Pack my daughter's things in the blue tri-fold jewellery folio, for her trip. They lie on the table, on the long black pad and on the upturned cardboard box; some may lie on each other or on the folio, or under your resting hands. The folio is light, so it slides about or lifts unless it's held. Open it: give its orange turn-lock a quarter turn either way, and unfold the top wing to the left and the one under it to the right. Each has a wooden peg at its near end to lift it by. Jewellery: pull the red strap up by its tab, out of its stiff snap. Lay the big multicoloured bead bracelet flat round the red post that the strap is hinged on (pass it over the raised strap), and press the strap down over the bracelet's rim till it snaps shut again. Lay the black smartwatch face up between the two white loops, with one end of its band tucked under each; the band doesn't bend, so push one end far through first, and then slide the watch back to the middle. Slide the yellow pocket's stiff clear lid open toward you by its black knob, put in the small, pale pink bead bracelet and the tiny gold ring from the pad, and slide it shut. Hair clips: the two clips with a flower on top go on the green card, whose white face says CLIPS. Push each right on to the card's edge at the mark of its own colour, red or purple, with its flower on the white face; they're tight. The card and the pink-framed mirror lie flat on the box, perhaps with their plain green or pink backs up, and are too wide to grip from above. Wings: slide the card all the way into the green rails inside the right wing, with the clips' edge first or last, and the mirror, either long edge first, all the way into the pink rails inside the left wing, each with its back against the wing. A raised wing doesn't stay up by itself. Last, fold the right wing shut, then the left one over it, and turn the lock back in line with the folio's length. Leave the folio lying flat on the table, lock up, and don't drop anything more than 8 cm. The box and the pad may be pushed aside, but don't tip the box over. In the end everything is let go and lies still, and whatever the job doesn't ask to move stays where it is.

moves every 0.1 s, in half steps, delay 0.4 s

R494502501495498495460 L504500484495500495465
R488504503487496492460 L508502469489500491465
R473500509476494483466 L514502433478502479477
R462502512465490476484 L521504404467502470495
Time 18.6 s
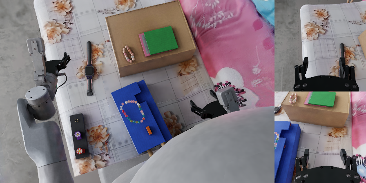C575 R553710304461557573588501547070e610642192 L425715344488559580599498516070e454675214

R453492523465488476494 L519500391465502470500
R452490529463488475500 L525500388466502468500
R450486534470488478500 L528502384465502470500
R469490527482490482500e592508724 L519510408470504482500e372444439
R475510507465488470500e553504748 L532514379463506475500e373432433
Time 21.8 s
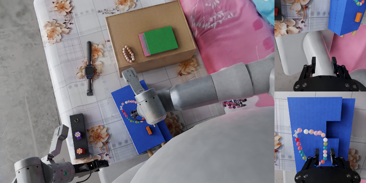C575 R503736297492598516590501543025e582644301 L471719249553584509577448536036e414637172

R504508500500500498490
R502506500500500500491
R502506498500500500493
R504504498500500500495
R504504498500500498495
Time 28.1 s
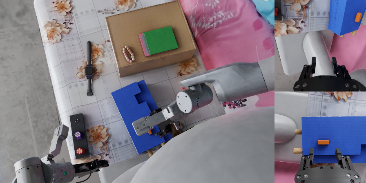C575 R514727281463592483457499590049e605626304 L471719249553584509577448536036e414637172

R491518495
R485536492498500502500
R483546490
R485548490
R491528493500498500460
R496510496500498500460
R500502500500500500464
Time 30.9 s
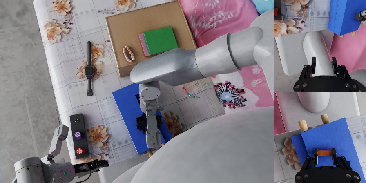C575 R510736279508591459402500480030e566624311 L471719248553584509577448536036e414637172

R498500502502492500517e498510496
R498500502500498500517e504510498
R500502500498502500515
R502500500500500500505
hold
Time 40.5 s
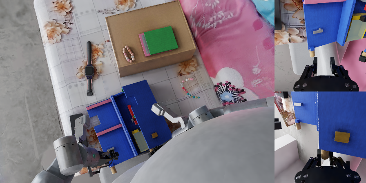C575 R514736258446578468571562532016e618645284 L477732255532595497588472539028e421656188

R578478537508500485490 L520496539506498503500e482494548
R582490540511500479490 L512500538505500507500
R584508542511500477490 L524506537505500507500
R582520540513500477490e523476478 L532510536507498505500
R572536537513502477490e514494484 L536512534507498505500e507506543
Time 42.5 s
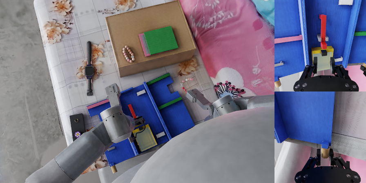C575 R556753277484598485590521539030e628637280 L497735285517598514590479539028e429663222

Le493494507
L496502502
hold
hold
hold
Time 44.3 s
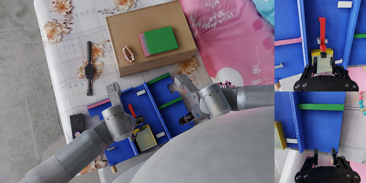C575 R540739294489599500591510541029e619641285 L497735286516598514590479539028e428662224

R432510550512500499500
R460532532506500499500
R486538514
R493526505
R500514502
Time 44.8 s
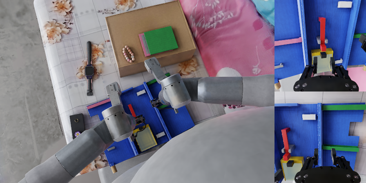C575 R518738308490599514591503541029e601651290 L497735286516598514590479539028e428662224

R500506498
hold
hold
hold
hold
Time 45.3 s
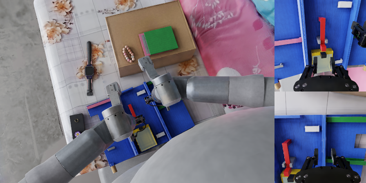C575 R515744312491598516591501541029e595653291 L497735286516598514590479539028e428662224

hold
R500514502 L504524502502498500500
R498530504 L509550507
R498536504 L516562502
R498536504 L516560504
R500520502500500500471 L510534501
R500506500500500500471 L504510496
R500500502500500500484 L504500498
R500500500500500500492 L504500498
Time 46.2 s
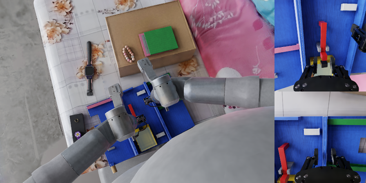C575 R514751313491598516591502541029e593654290 L499746289516597516589479540028e431664225

R500500500500500500492
R500500500500500500492
L502500498500498500472
L502500498500498500472
L502498498500500500484
L500498498500500500487
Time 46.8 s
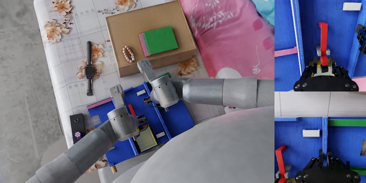C575 R514752312491598516591502541009e592655290 L499747288516597516589479540028e433664226

L500498498500500500487
L500498500500500500487
L500492500496502500490
L500484502494502497490
R502500504 L499476506495502495490
R503500506 L501472510495502495490e487482527
R503500506 L498468514493502495504e486478535
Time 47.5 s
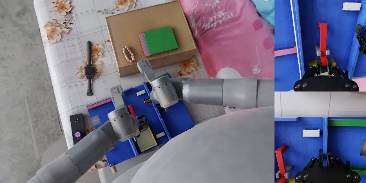C575 R514752312491598516591502541009e592655290 L499747288516598515589479540014e432664226

R503500506 L496466518492504497500
R503500506 L493464523491504495500
R502500504 L491464529489502495500
R502500504 L486466537489502495500
R502500504 L483468542489502495500e497474546
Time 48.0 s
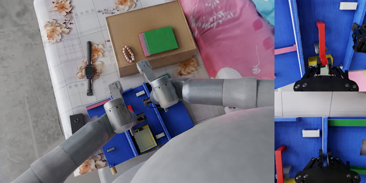C575 R514752312491598515591502541009e592655290 L499741289520598506589480540014e430661231

L480472548489502495500e500472550
L478476550488504497500
L476484548488502497500
R498500496 L476488550490500497500
R499500494 L479494544492500497500
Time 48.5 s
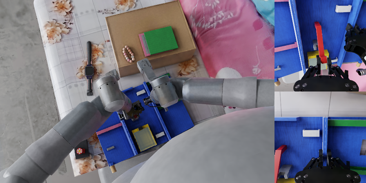C575 R514752313491598516591502541009e591655290 L497734295526596492589479540014e431657240

R499500494 L479498540494500497500
R499500494 L487504525494500497500
R499500494 L490506517494498499500
R499500494 L493506507
R499500494 L494504499
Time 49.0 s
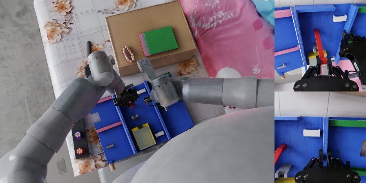C575 R514752313491598517591501541009e591655290 L493732305530594482590479539014e436654249

R497500494 L494504497498500502514
R496500496 L494504497498500502514
L498502498496500500510
hold
hold
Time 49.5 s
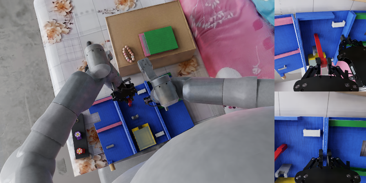C575 R514752313491598516591501541010e592655290 L492732307531593481589479540016e439655250

hold
hold
hold
hold
hold
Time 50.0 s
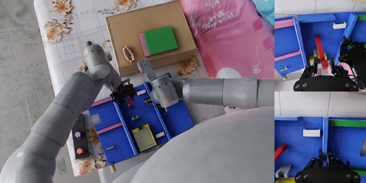C575 R514752313491598516591501541009e592655290 L491733307531593480589479540027e439655249

hold
L506498487504500500500
L513496471510498499500
L525496439520496498473
L534498413529496497473
L539540412525498497485e458522409
R503500508 L545576423517500494486e484520430
R500500500500500500492 L500500500500500500488
R500500500500500500492 L500500500500500500488
R500498504 L507506493
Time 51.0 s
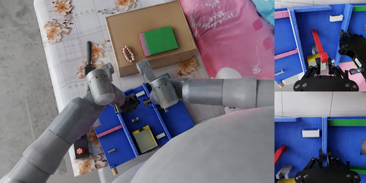C575 R513752311491598515591502542010e591655290 L495732297530595496588474539014e431660235

R500498504 L504502496
hold
hold
L510502485510496497500
L517502474521494494500
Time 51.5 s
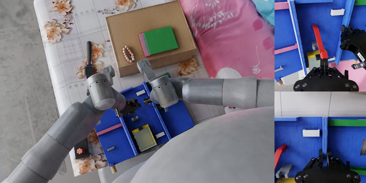C575 R514752312491598516591502541009e591655290 L495732296531595498588472538000e430661231

L514512469519496494500
L509522479515496496500
L501518494508496499500e486494486
L496510504504498498500e488492503
L487496523
L485494526
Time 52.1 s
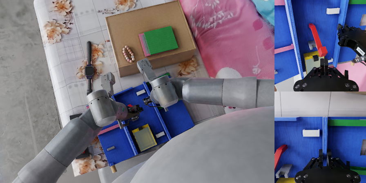C575 R514752313491598516591501541009e591655290 L498733293533593512586465537000e427661225

L486488533
L488488531
L486490531
L487492529
L492494519
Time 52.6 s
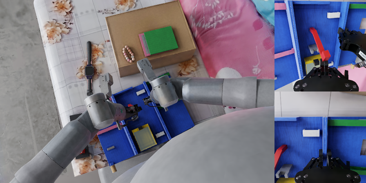C575 R514752313491598516591501541009e591655290 L496734296534593515585463537000e426660225

L497494510
L500496504
L500498504
L500498504
L500498504
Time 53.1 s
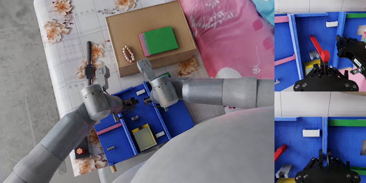C575 R514752313491598516591501541009e591655290 L494733301534593515585463538000e426660227

L500496504
L500496504
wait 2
L510510481494502501500
L521524460490504503500
L528534447488504503500
L529536443486504502500
L523534454488504503500
L518534468492502501500
L508534483
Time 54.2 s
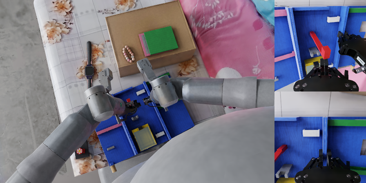C575 R514752313491598516591501541009e591655290 L496735297533594511586465538000e427660228

L503534490e503500506
L501534494e503498508
L498534498
L503520490
L506506481500502498500
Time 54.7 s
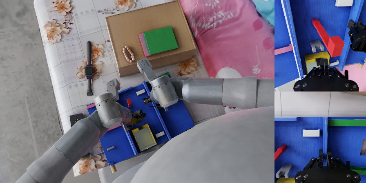C575 R514752313491598516591502541009e591655290 L501743289532595504587469539000e430663227

L514502465499502492500
L518504452497502490500
L521504444497504490500
L523504442497504488500
L523504442495504487500
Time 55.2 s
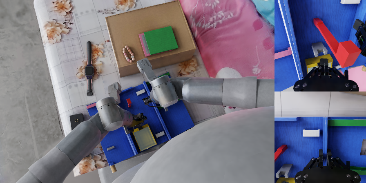C575 R514752313491598516591502541009e591655290 L502748287535594504586466538000e430663226

L523504442495504487500
L523504442497504488500
L523504440495504487500
R500500500500500500518 L515504457497504494500
R500500500500500500518 L505504478e504504484
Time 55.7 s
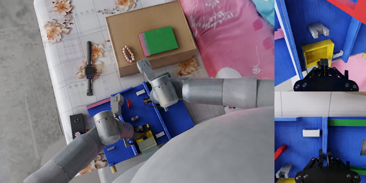C575 R514752313491598516591502541009e591655290 L507748276544590503583459537000e427663219

R500500500500500500514 L503502490e505504491
L503500492
L503500494
L503500494
L503500494
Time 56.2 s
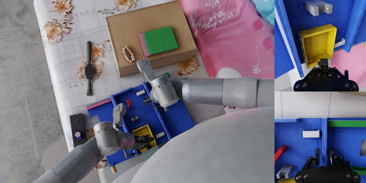C575 R514752313491598516591502541024e591655290 L510748269549587501582454535000e426663214

L503500494
L503500494
L502500496
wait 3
R500486498 L498488504
R500472498 L497474512
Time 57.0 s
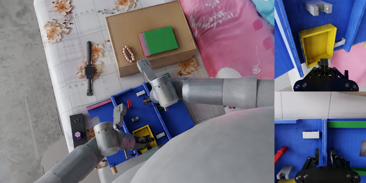C575 R514752313491598516591502541025e592654290 L510748268549587500581454535000e426663214

R497440510500500500527 L472458531500498504521
R492416519500498500527 L448448544501498508521
R475402541504496500517 L412466550504496517516
R467400557504496500500 L386488545503494525500
R458402566504496502500 L374496542501492526500
R454406569504494502500 L376494544501492526500
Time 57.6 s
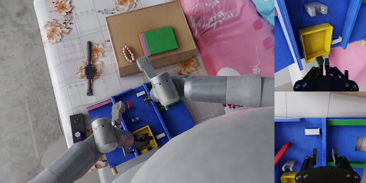C575 R514743313492598515591501541042e593653292 L507742270548588498582456536011e424661215

R451426577502494500500e450450547 L372496543501492526500e479478506
R446442586e438448545 L374494544501494526500
R442458596504496500500 L376494542501492526500
R438472595504494500500 L376494542501492526500
R455494571 L377494540501494526500
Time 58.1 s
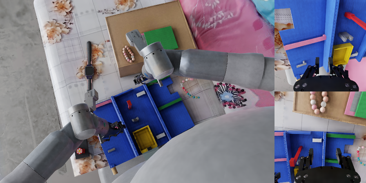C575 R505720327491598516589501545051e588645300 L479739279529596500588474540020e417654217

R468508547 L378494540501494526500
R486520520 L418514531500494516500
R493520505 L453534521501496508500
R498514498e496492504 L483534508e502498516
R498508496e497488506 L496526502e500496514
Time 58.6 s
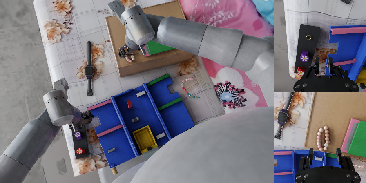C575 R492714348490598517588500548051e571636307 L445739288503600500589497545020e413650220

L495512505
L495502505
L497498506
L498498504
L498498504
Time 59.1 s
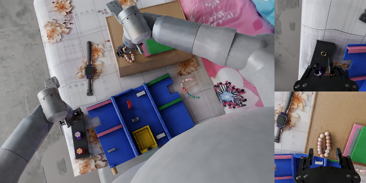C575 R491717349490598517587500548051e568635307 L440745290500600500589500546020e413649223

L498498504
L496498504
L496498504
L498498504
L498498504
L498500504
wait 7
L502518500
L504536498
L505534493
L503524492
L500514496
L502510496
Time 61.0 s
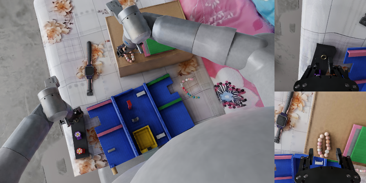C575 R491717349490598517588500548051e568634307 L439748292499600501589500546020e414650223

L502506498500498500495
L502506496500498500495
L502506496500500500495
L502504496498500500495
L503504494498500500495
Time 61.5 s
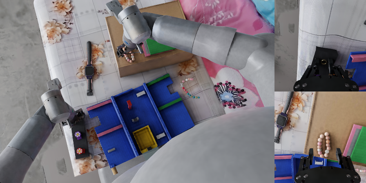C575 R491717349490598517588500548051e568634307 L439752291499600501589500547019e416651224

L503504494500500500495
L503504494500500500495
L501504494498500500495
L501502494498500500495
L501502494498500500508
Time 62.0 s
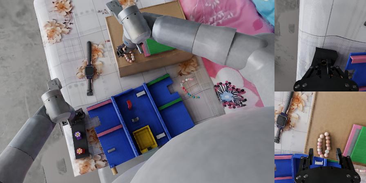C575 R491717349490598517588500548051e568634307 L439752291499600501588501547011e416652224

L501502494
L501502494
L501502494
L501502494
L500502496
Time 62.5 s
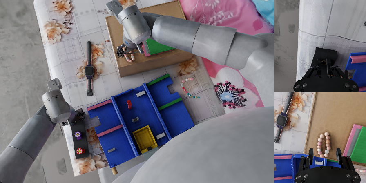C575 R491717349490598517588500548051e568634307 L439752291499600501588501547011e416651224

L500502496
L500502496
L500502496
L500502496
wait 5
L500476498
L500448498
L517442506504500498500
L536450506506498497500
L571472494505498493500
L594490487505498491500
L611496483505500489500
L613498479503500490500e519518506
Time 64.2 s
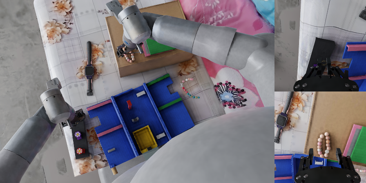C575 R491717349490598517588500548051e568634307 L444743289500600500588500547011e414650222

L611498479503500490500e521518512
L611494483505500491500
L611496483505500491500
L613496479505500489500
L611496479505498489500
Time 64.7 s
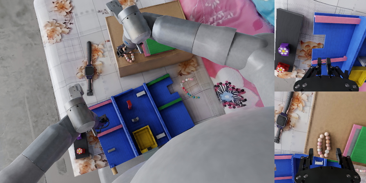C575 R491717349490598517588500548051e568634307 L470742283508600503587491549011e418655221

L613496479503498490500e540524519
L593506483503500492500e534518522
L569512494505502495500
L530526502
L512536501
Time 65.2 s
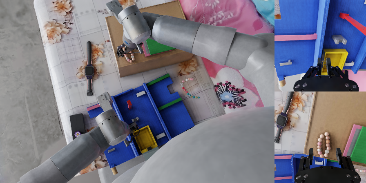C575 R491717349490598517588500548051e568634307 L498742277516598506584483551011e426661223

L498542504
L502542504
L501524506
L499506506e499496510
L501498508e495494509
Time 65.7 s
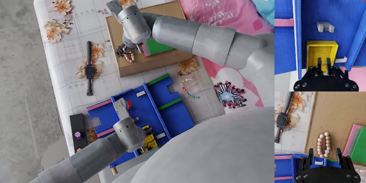C575 R491717349490598517588500548051e568634307 L506750275519598508584480550011e432664225

L497496512
L497496510
L497496510
L499496510
L499496510
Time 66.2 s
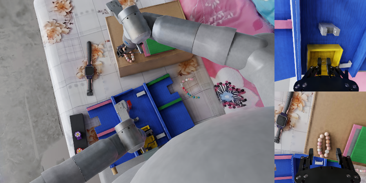C575 R491717349490598517588500548051e568634307 L507753275519598507585480550011e433665226

L499496510
L499496510
L499496510
L499496510
L499498506
L500498504
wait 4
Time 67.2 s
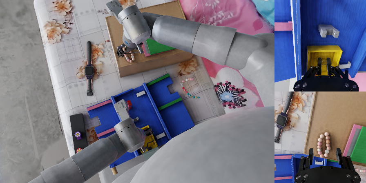C575 R491717349490598517588500548051e568634307 L506753276519598508584480550011e433665226

hold
R502514498 L500500502500500500514
R502528496 L500500502500500500509
R505540493 L500500502500500500505
R503540492498498498500
R503532494
R500522496
R502514496500500500487 L502486500
R502508496500500500487 L502472500e486488513
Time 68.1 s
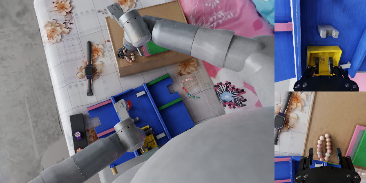C575 R492723349490598517587500549051e567636306 L506753276519598508584480550021e433664226

R502504498500500500475 L497446494500500496500e469478506
R504504500500500500482 L489428487501504494500
R504504500500500500489 L476442451498510482500
R504504500500500498491 L463460423498516468500
R506504499500500498491 L445478401496516467500
